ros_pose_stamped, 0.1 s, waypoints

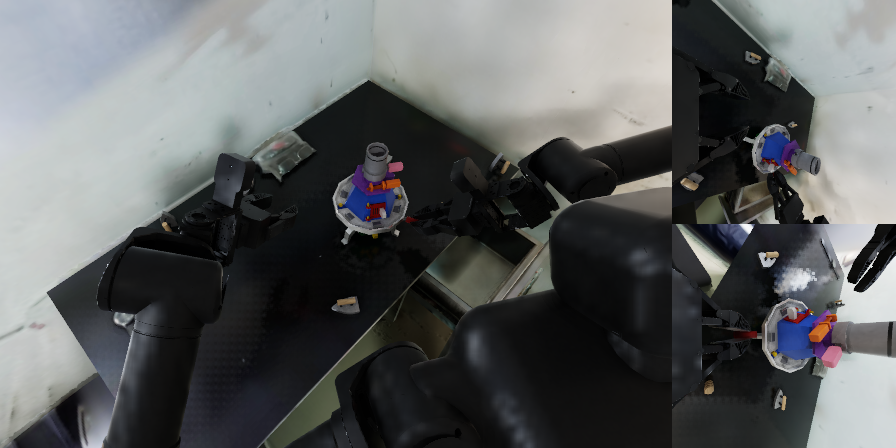R 385 40 79, 40 60 -70, 84 -54 2, 13. L 415 337 181, 62 -53 -58, -65 -76 1, 50. Camera -29 326 767, 54 -12 -83, -21 -98 1
right_pose: {position: {x: 0.3849, y: 0.0395, z: 0.0787}, orientation: {x: -0.807, y: -0.444, z: -0.347, w: 0.178}}
right_gripper: {position: 0.0126}
left_pose: {position: {x: 0.4152, y: 0.3370, z: 0.1811}, orientation: {x: 0.834, y: -0.308, z: 0.428, w: 0.161}}
left_gripper: {position: 0.0496}

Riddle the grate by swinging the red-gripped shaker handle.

right_pose: {position: {x: 0.4060, y: 0.0284, z: 0.0790}, orientation: {x: -0.767, y: -0.511, z: -0.331, w: 0.204}}
right_gripper: {position: 0.0000}
left_pose: {position: {x: 0.4153, y: 0.3369, z: 0.1812}, orientation: {x: 0.831, y: -0.313, z: 0.431, w: 0.162}}
left_gripper: {position: 0.0504}
